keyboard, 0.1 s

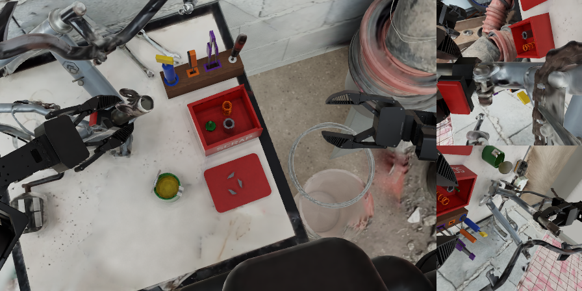R 215 832 258, -98 13 13, 3 -57 82, 62. L -170 729 231, 66 49 57, -44 -36 82, 40. Camera 1041, 0 97 23, 100 0 0

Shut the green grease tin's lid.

L> a1 r1 s1 z8
